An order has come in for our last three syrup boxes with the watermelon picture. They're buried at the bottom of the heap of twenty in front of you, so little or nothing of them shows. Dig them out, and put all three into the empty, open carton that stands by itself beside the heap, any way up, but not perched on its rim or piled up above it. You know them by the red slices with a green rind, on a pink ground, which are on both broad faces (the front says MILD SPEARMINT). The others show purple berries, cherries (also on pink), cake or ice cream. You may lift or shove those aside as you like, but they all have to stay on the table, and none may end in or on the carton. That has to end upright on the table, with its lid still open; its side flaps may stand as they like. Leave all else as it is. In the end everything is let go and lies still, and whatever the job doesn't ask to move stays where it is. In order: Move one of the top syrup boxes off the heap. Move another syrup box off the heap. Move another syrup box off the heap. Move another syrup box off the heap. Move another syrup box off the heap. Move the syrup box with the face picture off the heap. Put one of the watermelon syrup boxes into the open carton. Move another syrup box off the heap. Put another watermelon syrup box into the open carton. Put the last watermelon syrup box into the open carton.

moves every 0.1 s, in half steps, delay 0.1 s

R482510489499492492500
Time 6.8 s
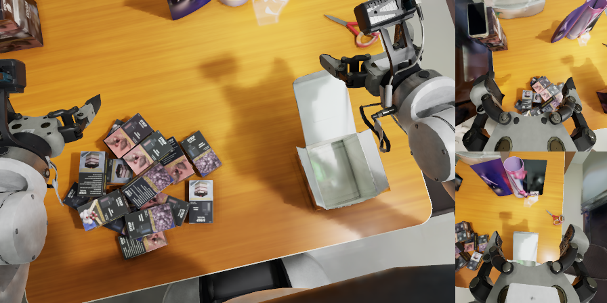C580 R551653326473558577593496536121e617659235 L436651301492559580600501509121e410656192

R463518477501486482500
R436530458503474470490e523464533
R418538447503466462490e517458550
R413544442504462458486
R405544440503460460491
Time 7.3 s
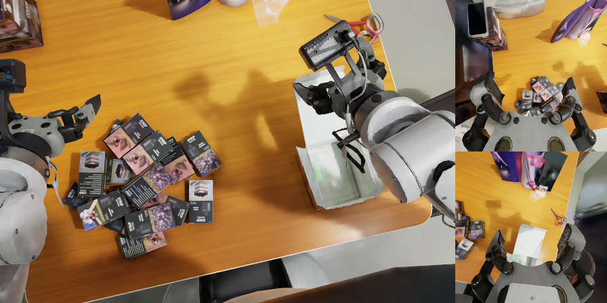C580 R541659319473563573584478550113e619654240 L436651301492559580600501509121e410656192

R400544437503458462488e466472573
R398542437503456462492e475424603
R407542442505454460489
R414540448507454461492
R407540442506454465489e419424589
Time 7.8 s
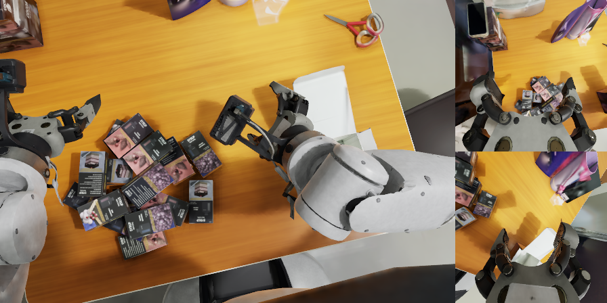C580 R517671303471572564547453574096e611643260 L436651301492559580600501509121e410656192

R405538442506454467492e401436576
R402540444506452467489
R401542441506450469492
R400544435505450470488
R400544433505450472492e384464522
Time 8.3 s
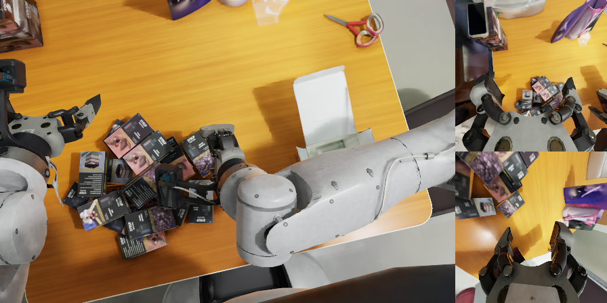C580 R491683288470579553492442581078e585631276 L436651301492559580600501509121e410656192

R402544436505450474489e385454516
R406540444507450475492
R425534452506460481492
R442526461504470487495e430468493
R469514480501484492500e460470499
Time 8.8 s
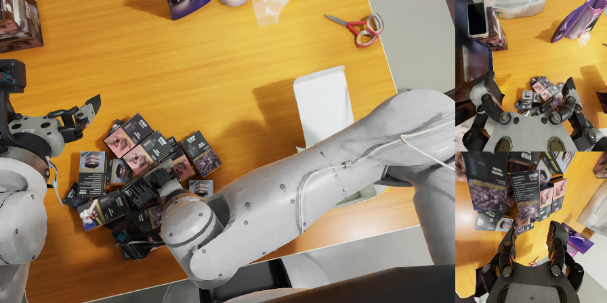C580 R469694273467584543450446568064e561626277 L436651301492559580600501509121e410656192

R490500498502494498500
hold
hold
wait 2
R492518511
R486536520
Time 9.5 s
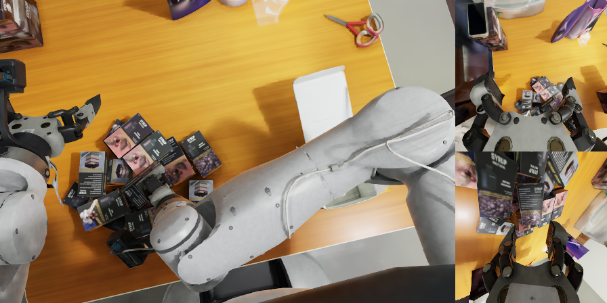C580 R466695272466585542445447565063e556623277 L436651301492559580600501509121e410655192

R484552523500502498500 Le469474492
R482556521e475506491 Le461464491
R485546516e477500494
R489530514
R493516507500500500478 Le469468492
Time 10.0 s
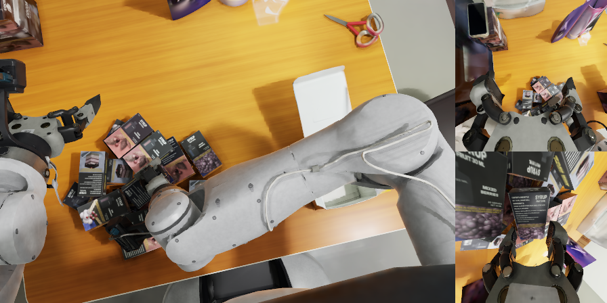C580 R463706278467585542446447565063e553625276 L436651301492559580600502508121e406652191

R496508499500500500478 Le461458491
R499502496500500500485 L496502499
R499500496500500500486
R504474501498502500486
R509448506494504499490 Le469462492
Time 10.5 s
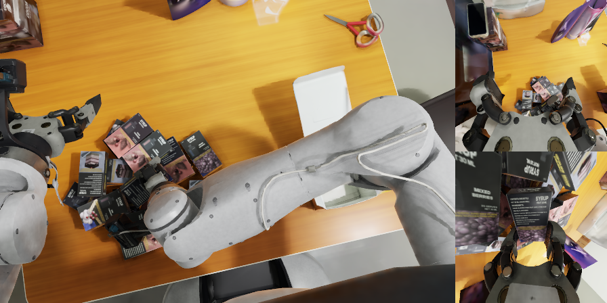C580 R462707278468585542446447565056e553625276 L436651301492559580600501508121e402648190

R534446549480518496490e541460522 Le467460494
R562464584467532494490e563466524 L496500499
R577476614463544491490
R579486614463546489490
R581498612466546486490 L509516483490508508500e472458495
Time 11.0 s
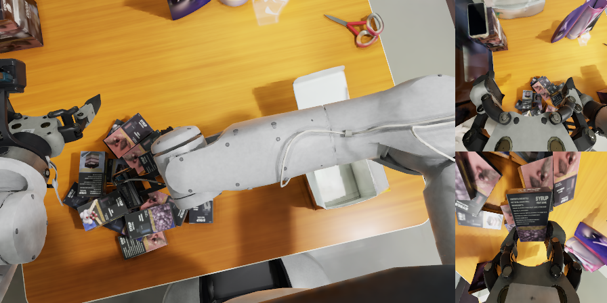C580 R476700292482595524460470587056e563619280 L436651301492559580600501508121e398643190

R582506610466548484490 L518532467482516519500e462442497
R566542593472542485490 L525544450474526530490
R554576575478534486490e463522489 L533556439466534532490
R531596532487518492490e458530486 L536558437466538532488
R512594514497508495490 L536558437466540530493e480454523
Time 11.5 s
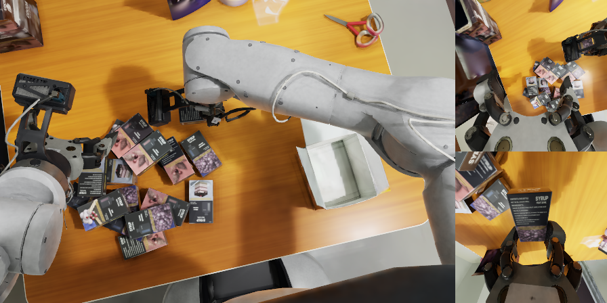C580 R494710313499600503490497599056e563621279 L441662289494574567596522484111e393634191

R502572498 L536558437465542526489e481456525
R499548496 L532558437465542524492
R498522498 L534558437466544520489
R499508496 L538560436464546518493
L532560435465546516490
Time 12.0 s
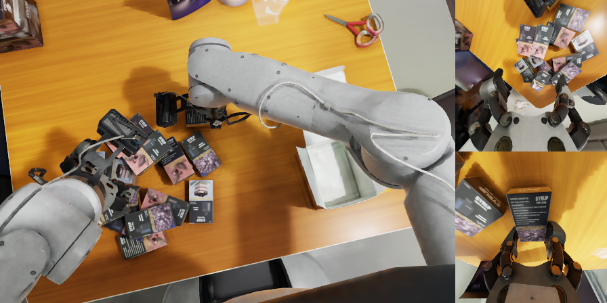C580 R496723314500600502492498600056e558627276 L449676273497589545577530444097e391629197

L528560436465546514493
L530560436466546510489
L532560435466548506492
L529552442469540503491
L523544451473532501495e510490534
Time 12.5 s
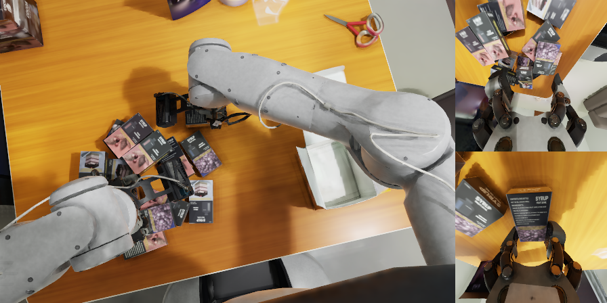C580 R496723313500600502492498600056e557627276 L457692254501599513537512408080e392623209

L511522474486516499500e505488519
L502506490
L499500496
L499502496
L499502496
L499502496
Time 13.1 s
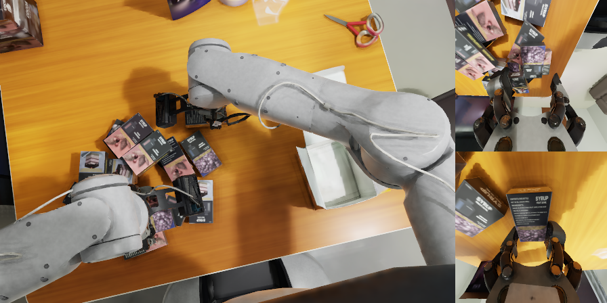C580 R496723313500600502492498600056e557627276 L459696249501600505526505403077e393622213

L496500497
hold
hold
hold
hold
R500498500500500500517 L500522498
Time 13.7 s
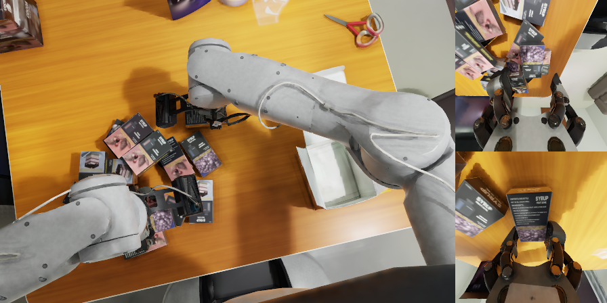C580 R496723313500600502492498600056e557627276 L459696249502600505527504404077e393622212

R500498500500500500517 L501542496
R500484502500500500513 L501558492
R502470502 L503560494498500502500e507502516
R498448502 L501548494e505492519
R496436499500504500500 L498534500
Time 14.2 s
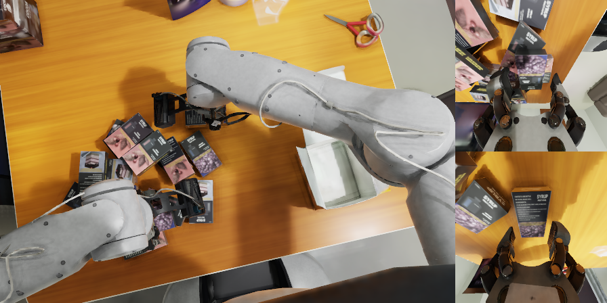C580 R495720313501600502492498600071e558625277 L459707248502600504528504404077e394624213

R481432491504516503507 L500518502502500500465
R471436481505526505507 L502508498500500500465
R461450469503528507512 L502502498500500500477e500484512
R457464468505532507508e487472502 L500500498500500500487e499478514
R456478464505534507511e482474501 L501472494500502500487
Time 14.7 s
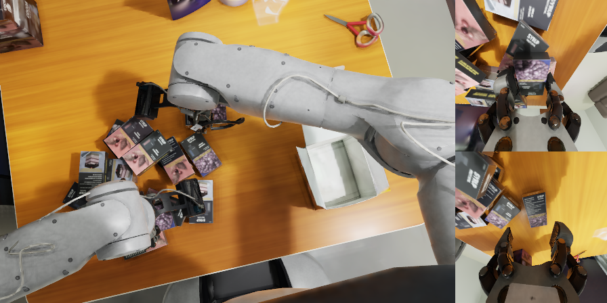C580 R490706309499600504509496599080e560620279 L459710249501600505528504404055e394623215

R458484464505530505508 L501442492500502500487
R456488462503532505512 L472434477
R453488459503532507508 L439444456
R451490457501532508512 L409490439e457442387
R451492457501532508508 L400528435e470448375
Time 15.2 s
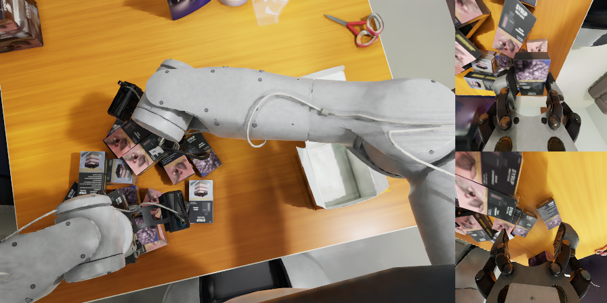C580 R479702300495599510542493591096e555617278 L453700242501600504527504404055e389614207

R451492459503532509512 L397556429
R451492457500532510508e470500488 L405566432
R453492457500530510511e472502489 L432576449
R460492464503530507507 L459582466
R465494467499522506508 L487564481
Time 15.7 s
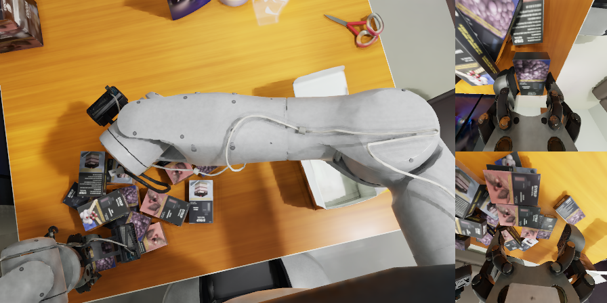C580 R466700289491598515571495571114e548619275 L429715228501600506527505404055e385606182

R470494472499516506500 L500544490
R484496487499510504500 L504520499
R494500491 L504508499
L504502501
L504500501
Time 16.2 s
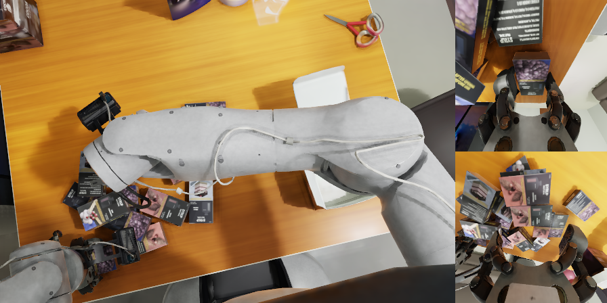C580 R461699285490598516577498563119e545621273 L427722226501600505527504404055e385608184

L504500501
L504500501
L504500503
hold
hold
hold
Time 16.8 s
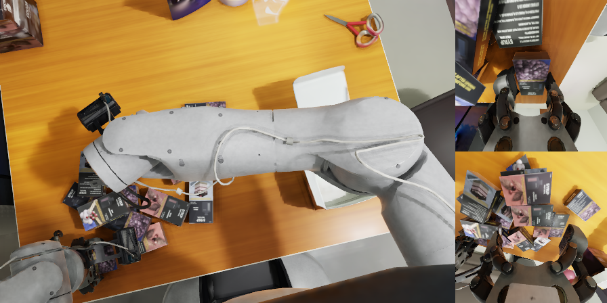C580 R461699284489598516577498563119e545621273 L428722227501600505527504404055e385608185

hold
R499520506 L500498500500500500519
R496542509 L500498500500500500518
R494558509 L500488500500500500514
R493562507 L500476500
R495550503 L500462502
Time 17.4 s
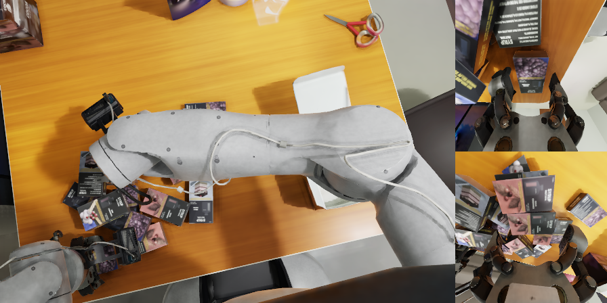C580 R460707286489598516578499563119e543625272 L428721226502600504527504404072e385607184

R498538502 L500452502
R498522502500498500472 L503444507
R500510500500498498472 L506440511502504500500
R500502500502500498481 L517442519502510500500
R500500500502500498489 L526446525502514500500
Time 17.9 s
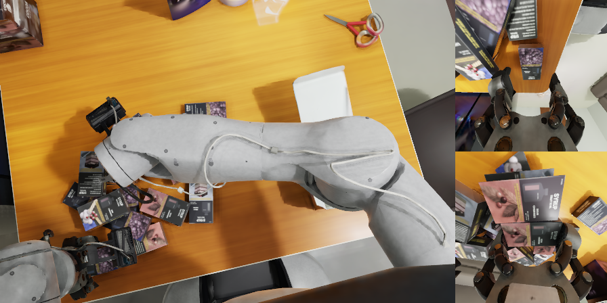C580 R459714287489598515578499563103e542629270 L429708227502600504525503403072e385604180

R505476497502498500489 L538458535502518500500
R509452494500498500489e518486515 L547468541502522500500
R546446494500486500490 L555482544502526498500
R580454494500474500490 L557490547502528498500
R611488502500464498490 L555498546500526500500
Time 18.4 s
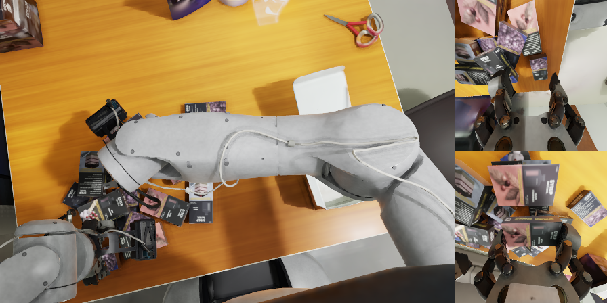C580 R465706284488598514572499569103e550626273 L440700236503600504507504400072e385607191

R625516506502460498490 L556502549500526500500
R635530506502460498490 L556504549502528500500
R633530506500458500490 L557504547502528500500
R625542506500462500490e623508492 L555504544500526500500
R619552507502466498490e611514481 L553504544500524500500
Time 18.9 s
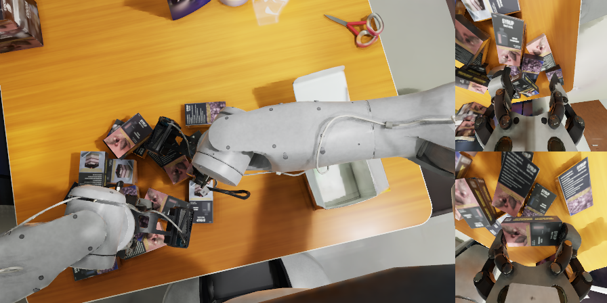C580 R494710284483598509540499592103e579624279 L454701248503600503483504402072e390613212

R580566498500480498490 L545504541502522500500
R545570498500492500490 L539502533502518500500
R519554497 L530502528502514500500e524482547
R512540500 L522502522500512500500e521474540
R502520502 L506500513502506502500
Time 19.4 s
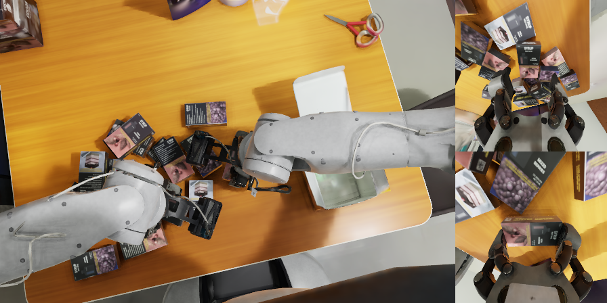C580 R508724285481598507527498596103e592628276 L464702256505600502467504406072e397614225

R500508500 L501500506
hold
hold
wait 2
R500500500500500498517 L498522500
R500498500500500498517 L498542500
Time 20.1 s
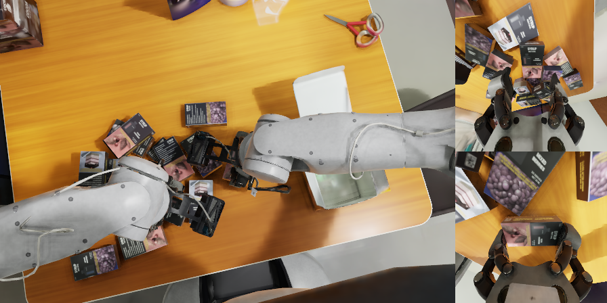C580 R508726285482598507527498596104e592629276 L464703257504600504465505406072e399613228

R502492500500500500513 L499558494
R502488500 L501562496
R502482500 L501552494e511516508
R500478502 L499538494e508508510
R495472503498504500500 L498518498498500502469
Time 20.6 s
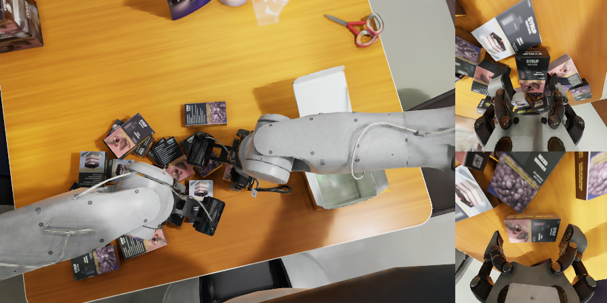C580 R508723284482598507526498596118e592628276 L464715257504600503465505406072e401619228

R493470503498506500500 L498508500500500500469
R483468503498510498500 L500502500500500500480
R476468500496512497500 L498500498498500500487
R465470500496514497492 L498470498498500500487
R463476501496518497492 L500440498500500500487
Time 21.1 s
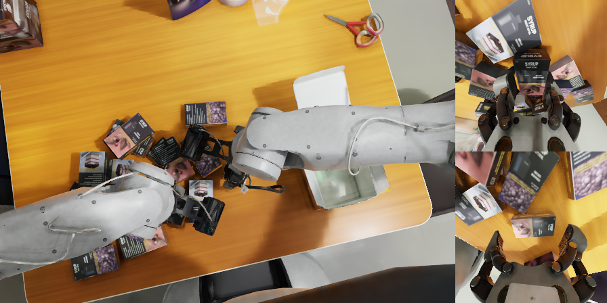C580 R506717284484599506533499594118e590626277 L464717257504600503465504406055e401619229

R460480499496520497490 L495404503502498498490
R460482499494520497494 L489386502502496498490
R458484496494520497492 L442414494504474501490e455434443
R458484496495520495494 L398450480504454501490e439450398
R458484494495520495492 L368484464500444500490
